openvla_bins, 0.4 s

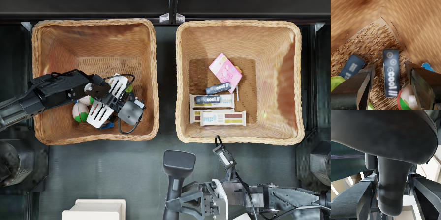R 10 194 552, -100 1 1, 2 5 100, 37. L -131 1 772, 25 30 92, -49 86 -15, 38. Camera 801, 0 -5 -100

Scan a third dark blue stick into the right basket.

128 128 128 128 128 128 0 128 129 133 128 128 128 157
